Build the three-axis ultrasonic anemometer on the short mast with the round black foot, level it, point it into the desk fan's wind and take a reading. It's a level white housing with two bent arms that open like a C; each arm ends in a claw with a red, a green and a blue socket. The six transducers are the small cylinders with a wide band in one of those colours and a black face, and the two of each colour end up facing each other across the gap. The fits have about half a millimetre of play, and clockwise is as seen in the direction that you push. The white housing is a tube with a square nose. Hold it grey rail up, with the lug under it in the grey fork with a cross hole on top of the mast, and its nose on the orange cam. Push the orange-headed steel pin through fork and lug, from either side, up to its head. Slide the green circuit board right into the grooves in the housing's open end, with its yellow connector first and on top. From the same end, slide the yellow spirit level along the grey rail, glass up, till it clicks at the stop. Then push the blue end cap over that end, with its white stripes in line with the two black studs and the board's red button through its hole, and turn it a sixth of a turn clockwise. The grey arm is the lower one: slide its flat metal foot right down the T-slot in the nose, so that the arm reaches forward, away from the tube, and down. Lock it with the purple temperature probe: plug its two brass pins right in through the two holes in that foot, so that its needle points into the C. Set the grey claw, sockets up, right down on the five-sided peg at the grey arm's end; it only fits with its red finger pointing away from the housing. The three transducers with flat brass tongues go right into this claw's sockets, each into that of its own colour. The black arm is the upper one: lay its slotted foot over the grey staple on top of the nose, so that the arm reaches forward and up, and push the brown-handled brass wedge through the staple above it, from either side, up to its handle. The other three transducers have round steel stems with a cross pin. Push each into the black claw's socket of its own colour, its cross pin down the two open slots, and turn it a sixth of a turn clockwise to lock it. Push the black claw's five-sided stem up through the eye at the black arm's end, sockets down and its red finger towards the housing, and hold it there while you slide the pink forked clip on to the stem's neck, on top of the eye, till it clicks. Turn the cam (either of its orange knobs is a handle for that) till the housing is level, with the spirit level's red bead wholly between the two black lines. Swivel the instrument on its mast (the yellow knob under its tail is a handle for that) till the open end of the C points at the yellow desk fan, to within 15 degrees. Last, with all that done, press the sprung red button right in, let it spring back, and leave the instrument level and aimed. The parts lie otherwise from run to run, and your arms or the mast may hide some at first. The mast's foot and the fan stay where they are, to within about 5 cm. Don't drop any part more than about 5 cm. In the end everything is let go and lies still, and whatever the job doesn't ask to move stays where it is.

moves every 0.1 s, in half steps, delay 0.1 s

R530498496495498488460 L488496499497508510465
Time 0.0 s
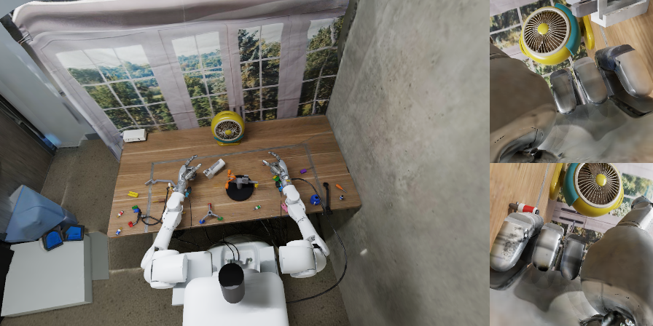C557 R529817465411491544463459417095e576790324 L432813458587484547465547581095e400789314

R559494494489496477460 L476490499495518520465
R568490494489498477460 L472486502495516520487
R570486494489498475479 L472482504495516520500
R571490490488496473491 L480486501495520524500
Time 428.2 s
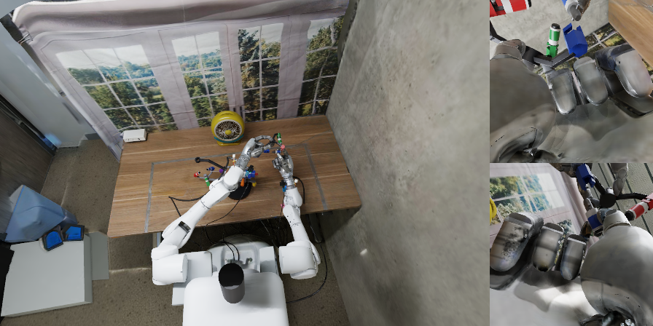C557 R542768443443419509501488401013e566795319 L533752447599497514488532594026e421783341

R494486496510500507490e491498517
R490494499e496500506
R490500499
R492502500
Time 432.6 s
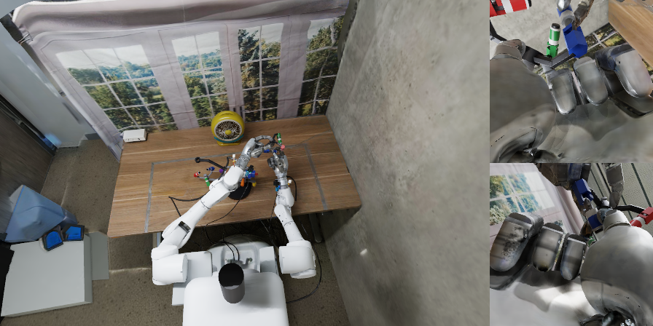C557 R536766442448415508499492400013e561796321 L533752447599497514488532594026e421783341

R486498501
R484498501
R488498501
R494498502
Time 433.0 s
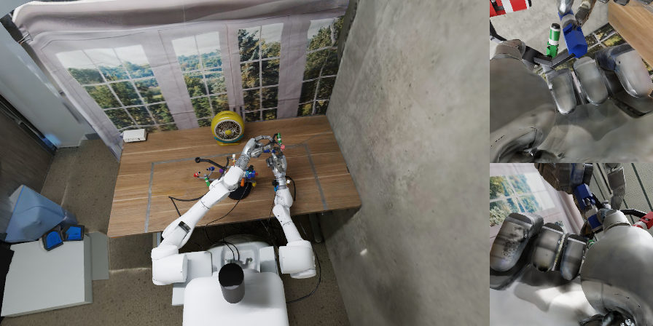C557 R534766442448415508499492400013e560796321 L533752447599497514488532594026e421783341

R496498502
R496498502
R494498500
R494498500
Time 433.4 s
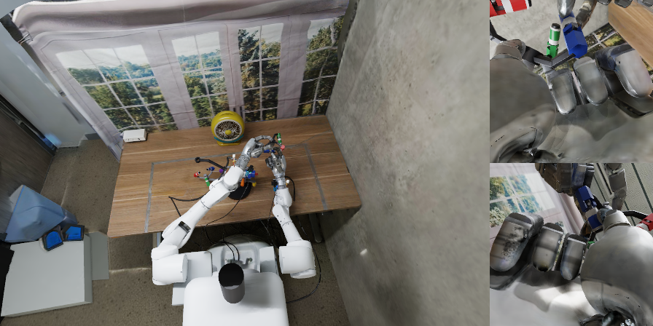C557 R533766442448415508499491400013e559796321 L533752447599497514488532594026e421783341

R494500500
R496500500
R496500500
hold
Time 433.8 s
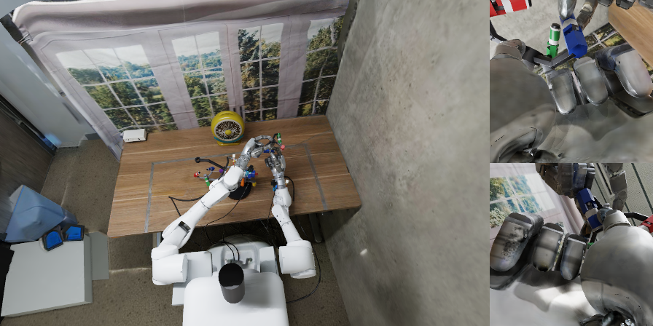C557 R532766442448415508499492400013e560796320 L533752447599497514488532594026e421783341

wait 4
R498500500484498501490
R498500500468496500490
R500504494462494500490 L504504496
R502506492462494498490 L506506494
R502504492462492498490 L506504494
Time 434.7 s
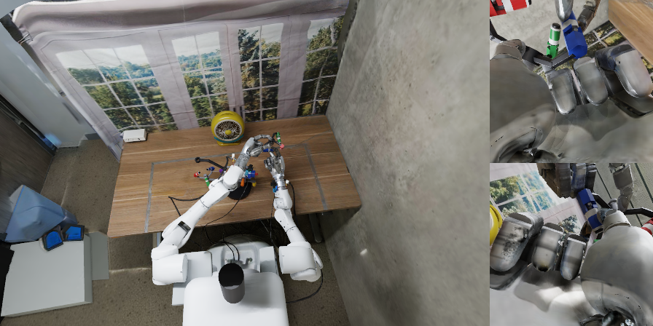C557 R531765443449418524501471404013e569796311 L532751447599497515487531594026e421783341

R502502492462492498490 L506502494
R502500494462492496490 L504502496
R502500494462492496490 L504500496
R502498494464494496490 L502498496
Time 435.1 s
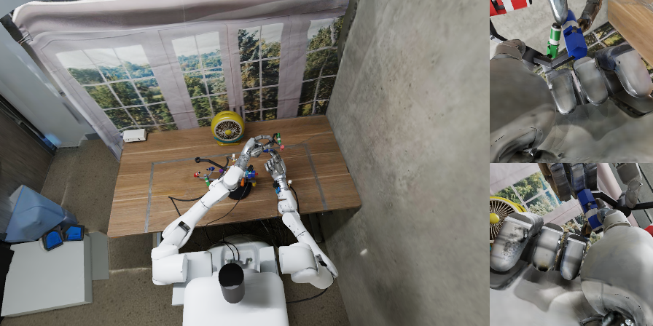C557 R531766442447427543506447416013e581791302 L532752447599497515487531594026e421783341

R502498494464494496490 L502498498
R502496494464494498490
R502494496464492496490
R502494496464492496490
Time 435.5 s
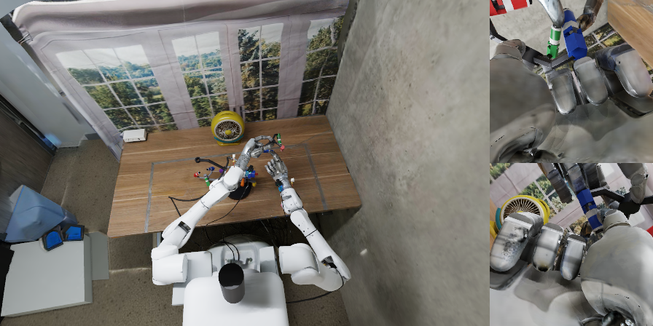C557 R532766442445441558509426433013e591784299 L532752447599497514487532594026e421783341

R502492496464492496490
R502492498470494496490
R500490500480496495490 L498496502
R500492500482496497490 L498496502
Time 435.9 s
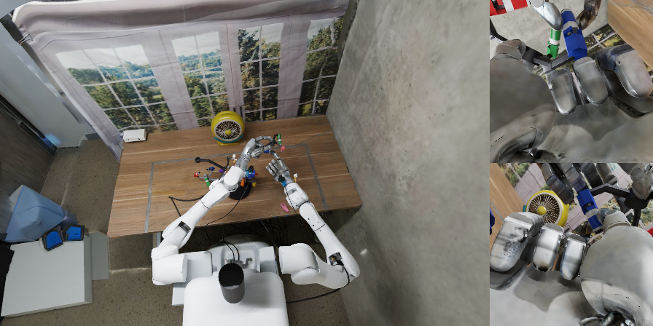C557 R532766442441456568510412453013e598778303 L533752446599497514488532594026e421783341

R500494500482496499490 L498496502
R500494500486496497490
R500494500488498497490
R500494500494498498490
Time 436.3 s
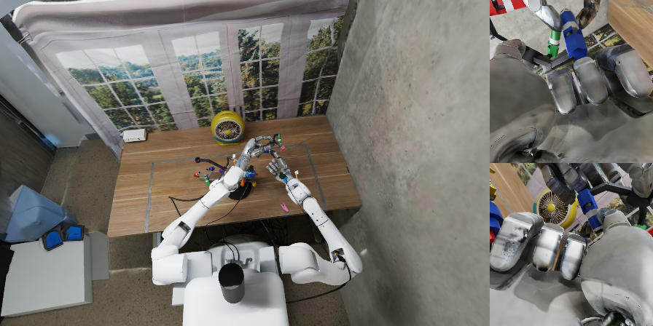C557 R532766442440465572511407464013e600775306 L533752446599497514488532594026e421783341

R500494500e512484505
Re512486501
hold
L500506500
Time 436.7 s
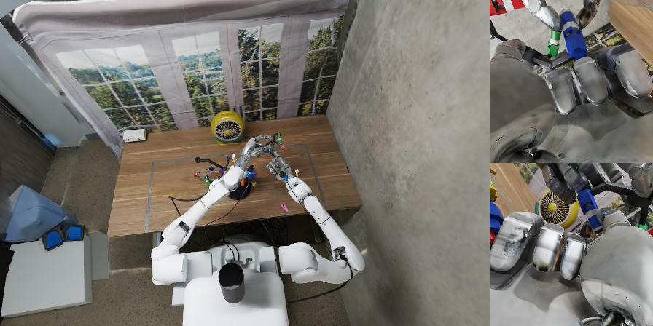C557 R532765442439466572510407465013e602772308 L533751447599496514488531594026e421783341

L500504500
L500504500
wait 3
R500500498500500502514
R500500500500500502513
R500500500500500500511
R502496502 L498502502
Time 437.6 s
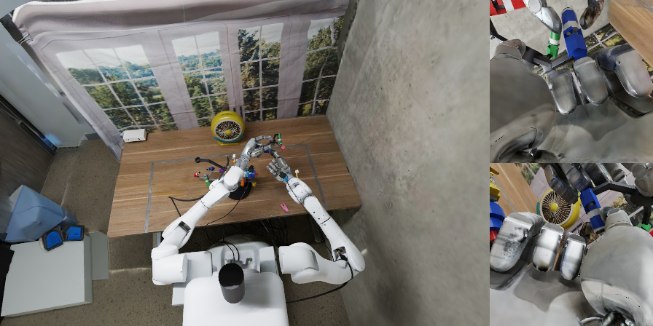C557 R532766441439467572511407466021e602772307 L533751446599497514488531594026e421783341

R502496502 L498504502
L498504502
L498502502
R509502491
R515508481
R519510479
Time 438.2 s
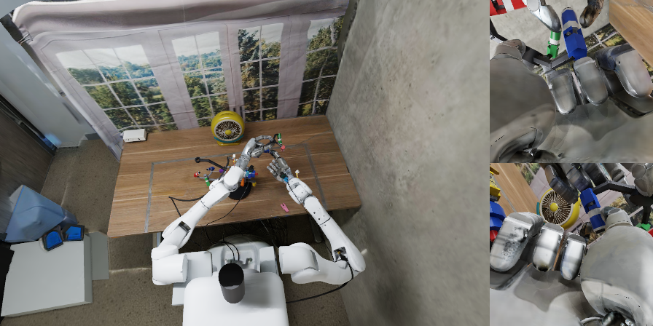C557 R532766440439467572510407466021e602772306 L533751446599497514488531594026e421783341

R519508483e514482475
R515504487e515480479
R513506489
R513506489
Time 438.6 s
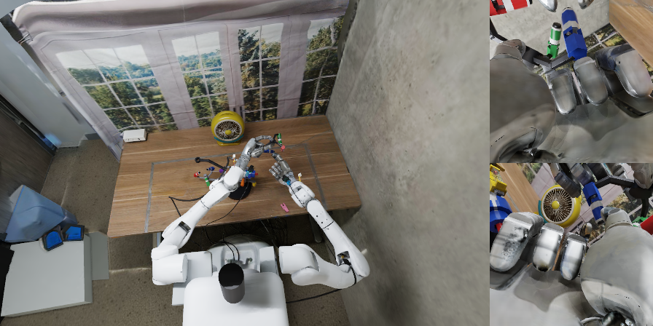C557 R535768437439467572510407466021e604770301 L533751446599497514488532594026e421783341

R513504489
R511502489
R506500492
R504498496
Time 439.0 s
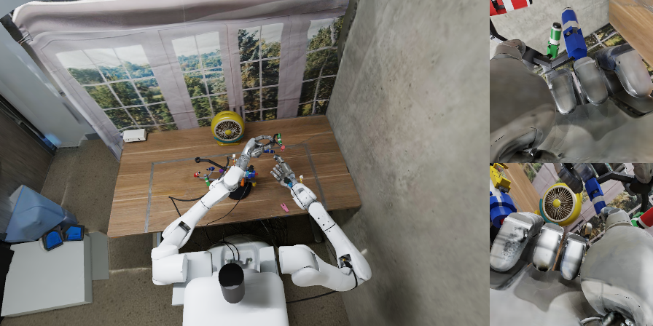C557 R537769435439467572510407466021e605769299 L533751446599497514488532594026e421783341

R502498500
R502496500
hold
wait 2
R500502498e500500498
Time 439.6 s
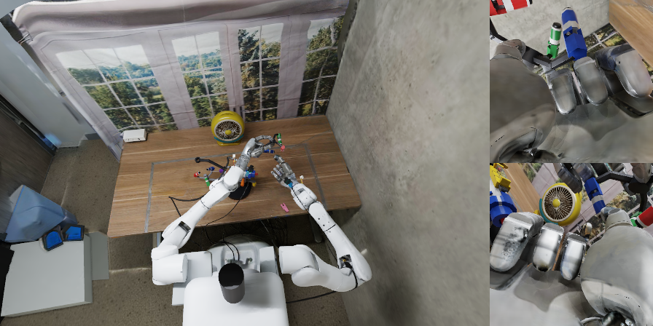C557 R537769435439467572510407466021e605769298 L533751446599497514488532594026e421783341

R496508496500498496500e498504498
R490516493500498492500e496506496
R487526489503496486500e494510494
R477538483501494482500e491512489
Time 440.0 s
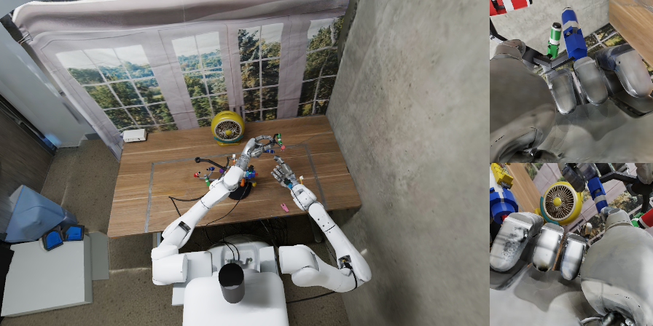C557 R537770435437468571506407464021e604770297 L533751446599497514488532594026e421783341

R471552476499492480500e489516487
R470560472499490478500e487518485
R470570468500488474500e485520481
R468576466500488470500e483520481
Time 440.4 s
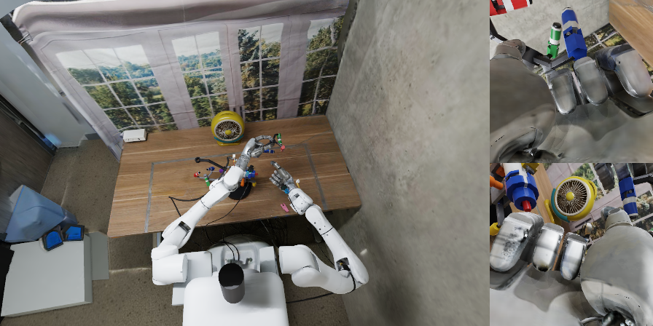C557 R532778431429478567493408462022e602773295 L533751446599497514488532594026e421783341

R468580462500490468500e481522481
R468586460500490466500e479522479
R473592456498488462500e477524477
R477594454496488462500e475524476
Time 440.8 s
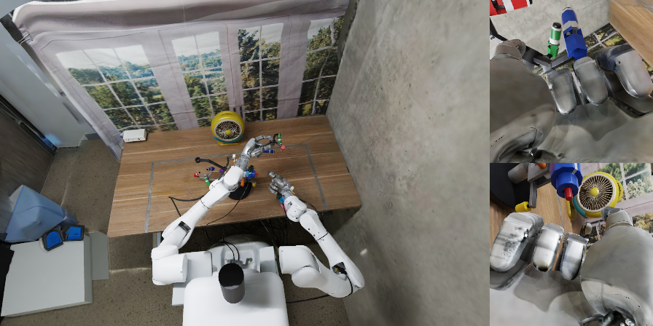C557 R528793424421496561472413459022e598777291 L533751446599497514488532594026e421783341

R485594455496490460500e474524474
R491594455497492458500e472522474
R497592456497492458500e470522472
R503588456494494460500e470520472
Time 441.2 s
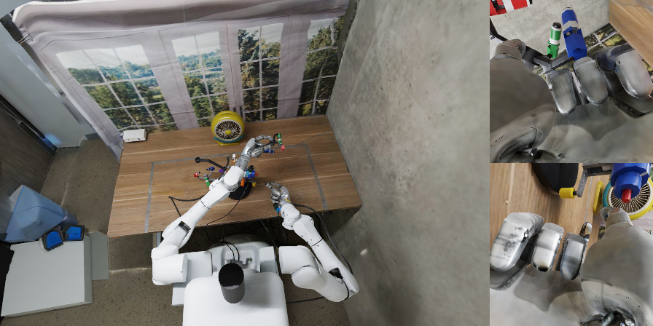C557 R528811417420522557449425457022e593781286 L533751446599497514488532594026e421783341

R511582455494496460500e470520472
R517574457495498458500e468518470
R523568457495498458500e468516472
R529558460494500460500e468514472
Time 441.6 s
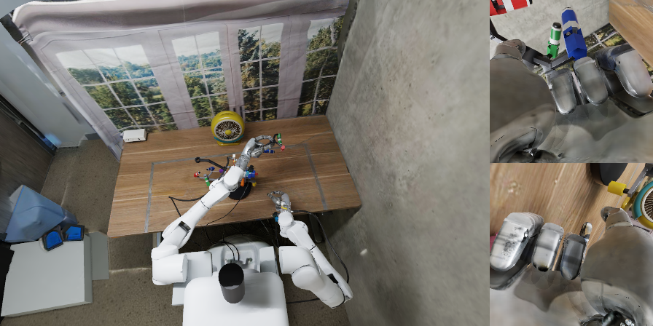C557 R533826410431547555429444458022e587785281 L533751446599497514488532594026e421783341

R533550460494502464500e468512472
R536540462494504466500e470512472
R538532462494504466500e470510474
R538522464496506468500e471508476
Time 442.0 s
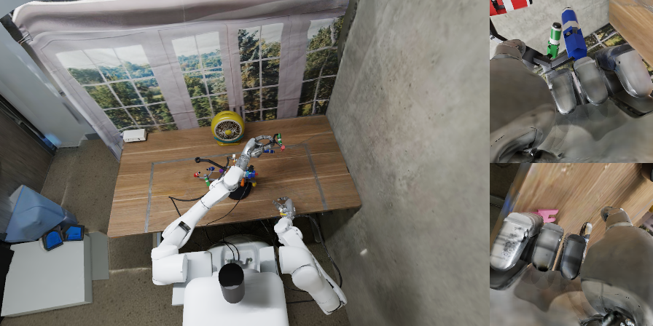C557 R543834404449566555414466461022e582787276 L533751446599497514488532594026e421783341

R536516466496506472500e473508478
R534512468496506474500e475506480
R532506470495506476500e477506485
R526502472495506480500e479504487
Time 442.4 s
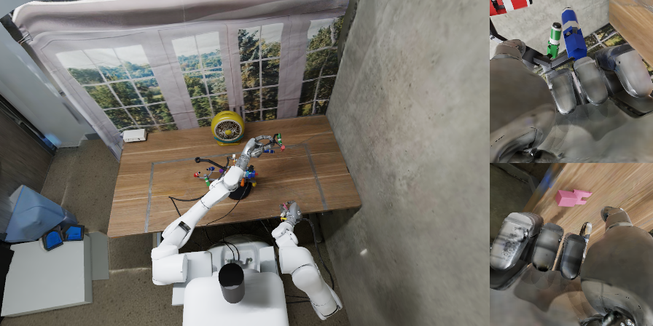C557 R553835398468576556407485466022e577788272 L533751446599497514488532594026e421783341

R524500475497506484500e481504487
R517498481499506488500e485502489
R509500485498504492500e488502493
R501500490498500494500e494502496
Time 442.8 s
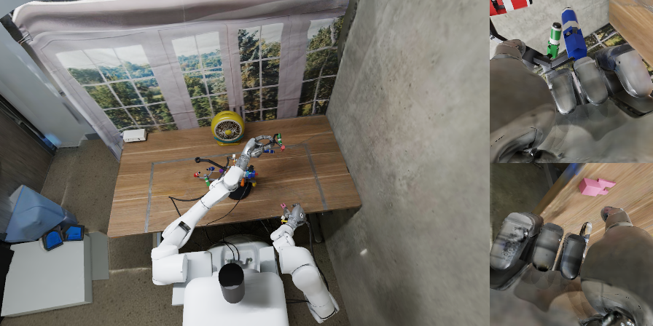C557 R559835395479580556404496471022e574789270 L533751446599497514488532594026e421783341

R496502494e496500498
R492504496
R492504498
R492504498
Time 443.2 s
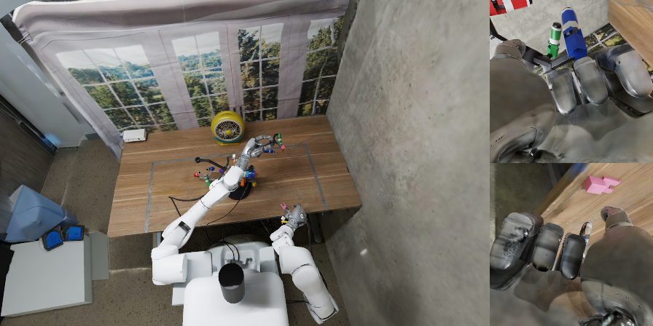C557 R560834394481581556404498471022e573789270 L533751446599497514488532594026e421783341

R492504498
R494502500
hold
hold
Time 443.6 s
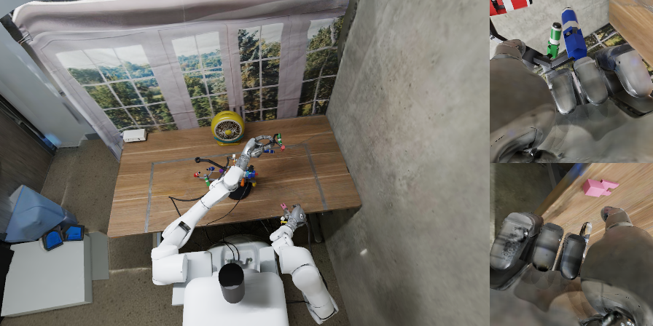C557 R559835393481581556404497471022e573789269 L533751446599497514488532594026e421783341

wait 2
R500506498
R500512496
R498516494
R498516492e483500485
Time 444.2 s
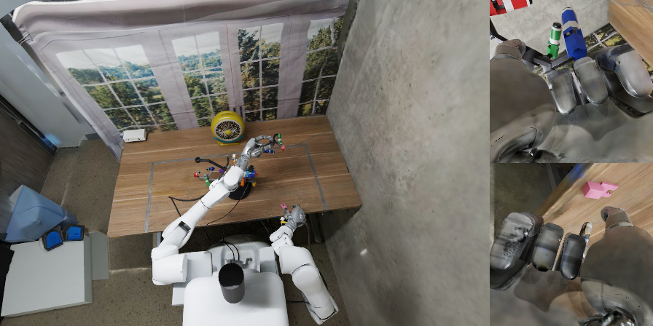C557 R559836393481581556404497471022e573789269 L533751446599497514488532594026e421783341

R500512494e481500485
R496510492
R498506494
hold
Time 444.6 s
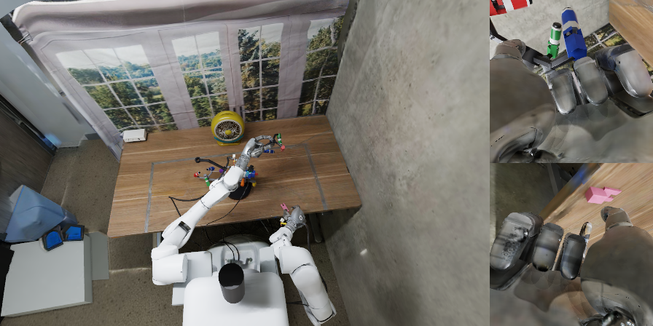C557 R559838393481581556404498471022e570789267 L533751446599497514488532594026e421783341

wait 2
R498518506500498502500
R495532512
R497536512500496500500
R497526512
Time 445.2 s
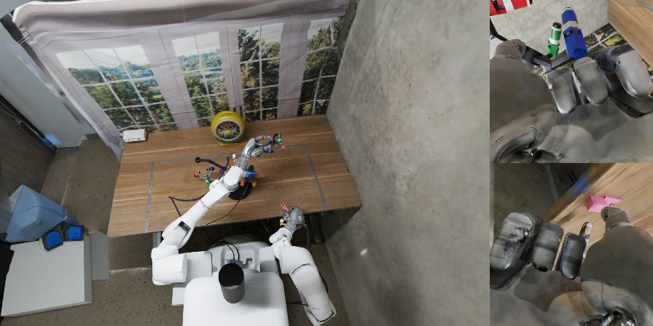C557 R558842394479581556405497470022e570789267 L533751446599497514488532594026e421783341

R495522510
R495518510
R497514510
R498512508
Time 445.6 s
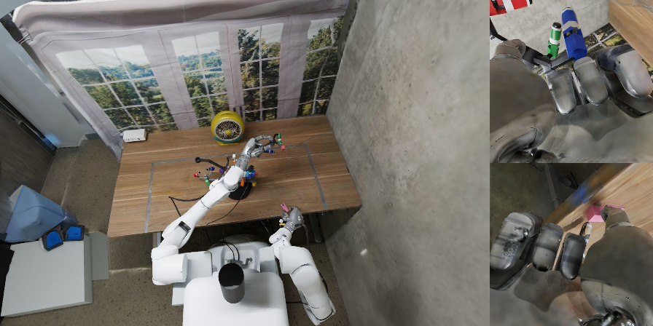C557 R558846395479581555405497469022e570790269 L533751446599497514488532594026e421783341

R498508506
R496508506
R496510508e488504499
R498508506502500502476e490502497
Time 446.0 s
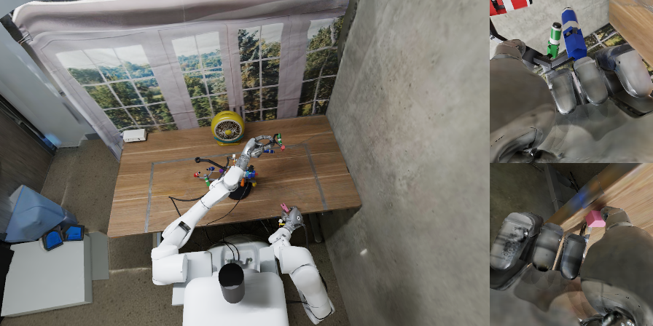C557 R557848396479581556405497469022e570790269 L533751446599497514488532594026e421783341

R498504502500500502476
R502502498500500500489
R504502498498500500489
R504504498498500500489
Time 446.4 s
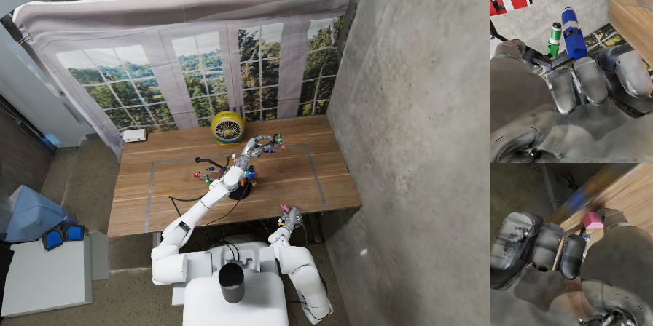C557 R557848397478580556405497468014e568791269 L533751446599497514488532594026e421783341

R504504500
R504502500
R502502498
R502504498
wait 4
R502494500 L479502479500498502490
R502488500 L459504457498496506490
R502480500 L447506445498496506490
R502480502 L464500460
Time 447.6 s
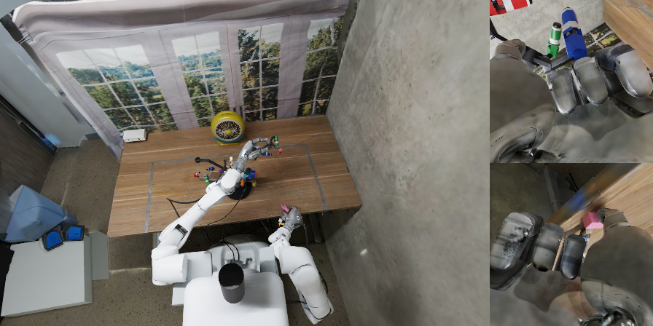C557 R557848396478581555405496468014e569791269 L528752442599499516485532594026e416784337

R502474504 L462504462500496504490
R502468502 L453508455498496508490
R502462504 L445510449498496508490
R504470506 L462504466500496506490
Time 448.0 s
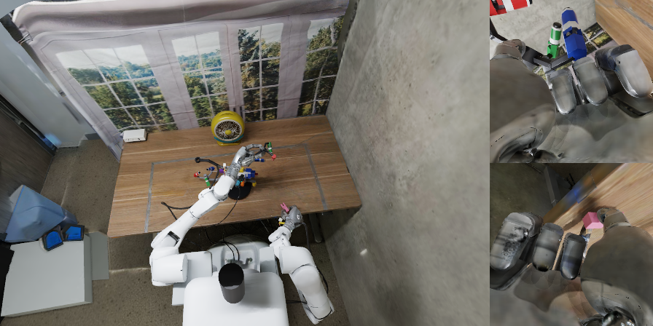C557 R556844396478581554405495468014e569791269 L519754433598504518482533593026e409786331

R489458513506496504490 L460508466500496506490
R475442522507490510490 L450512459500496508490e469508452
R466428528507488512490 L441516454499494510490e461508442
R481448521506492506490 L460510467498496504490
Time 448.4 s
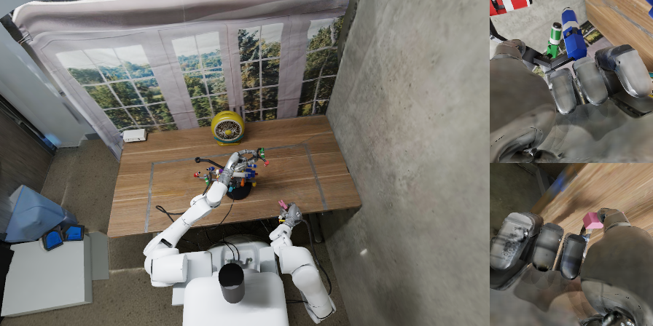C557 R553838398471579554407491464014e572790270 L510756426597509521477532592026e402787323

R478446525508490506490 L458512469498494506490
R472442526507488510490 L448518465500492508490
R468428532509486511490e513500517 L438522460499492512490
R480446525508492506490 L458518471500496508490
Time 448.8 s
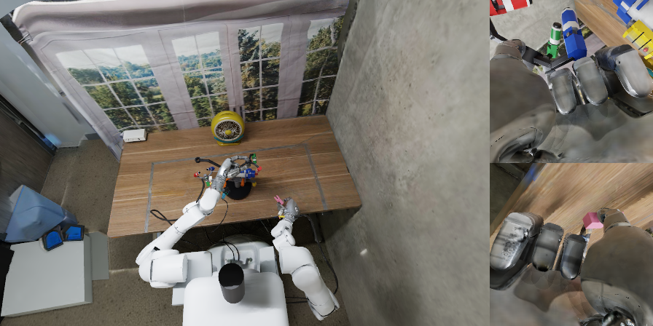C557 R547829401461575553411485456014e575790273 L501758419596514525472531591026e395786315

R478448525508490506490 L455516477500494508490
R470442528507486510490 L446522473499492510490
R466428534509484511490 L436528470499490512490
R482444527508490506490 L457522479500492508490
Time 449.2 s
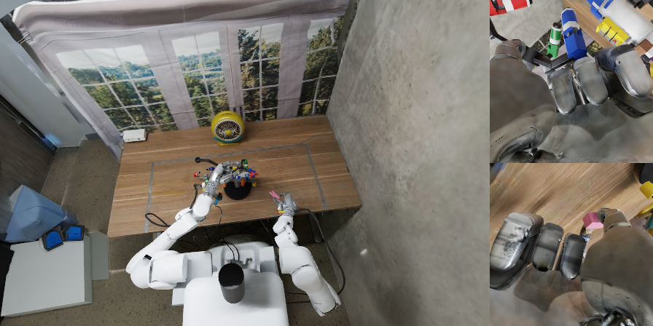C557 R540820405451571551417480448014e577790276 L491762414593521529466529589026e388784306

R478448527508488506490 L457524483500490508490
R470446530507484508490 L445528483501488512490
R464432538509480509490 L433536482501488514490
R478446529510488505490 L457524487499492510490
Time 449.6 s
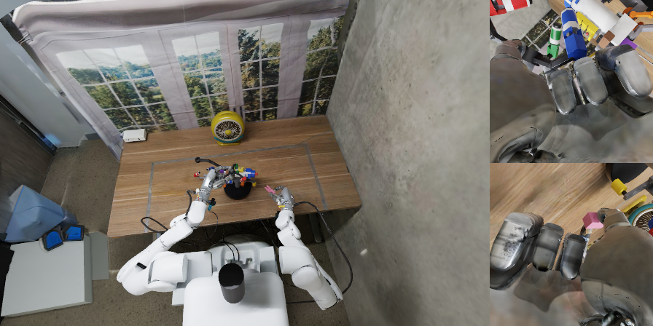C557 R534812409442567546424476439014e580789282 L481768411589527536457526586026e383780297

R478448531510486505490 L456528493499490510490e490490465
R466448532508482506490 L446530499501486512490e490490461
R464438538510480507490 L436540498499484514490
R478452529510486505490 L456528497499488510490
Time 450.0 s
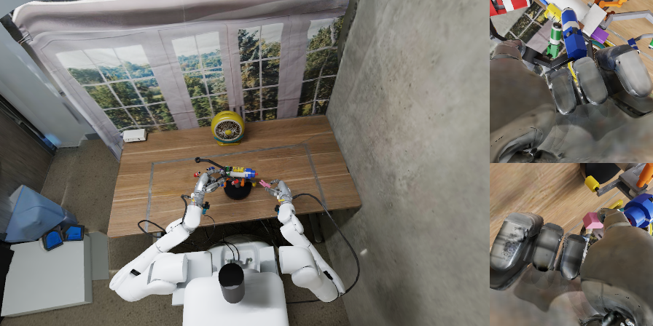C557 R527804414433562541434474430014e584789288 L471773411583534543448522583026e380777290

R478458529508486502490 L458528505501488510490
R470458532506482504490 L449532513501484514490
R462446538510478505490 L439542516499482516490
R478458531510486503490 L461530510499488510490
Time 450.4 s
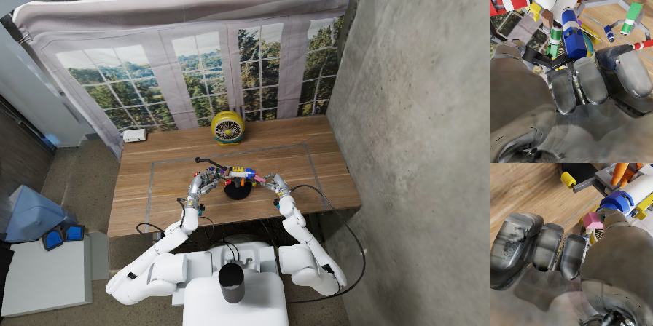C557 R520798419426558533444474421014e587788295 L460779412575541552438516577026e378775287

R476464529508484500490 L463530516499488510490
R466462530506480502490 L454534527501484514490
R462454536508478502490 L444538535501480516490
R474466526508486500490 L465524522502488508490e516518503
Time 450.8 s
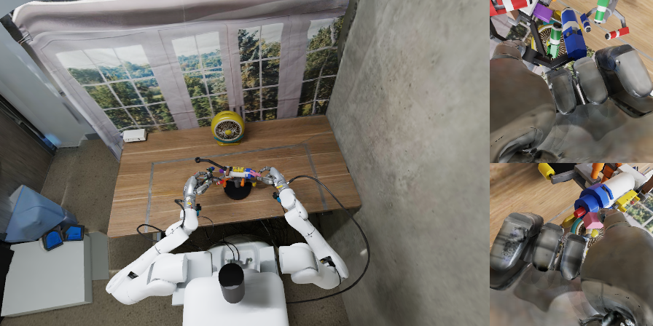C557 R514792424421556525456475414014e589786303 L451785417565547559429510570026e379776287

R470472524506484498490 L468520528502488508490e522522507
R458474526506478500490 L462528538499484512490
R454466531508474500490 L453532547499482514490
R469476522506484498490 L472516534502490508490
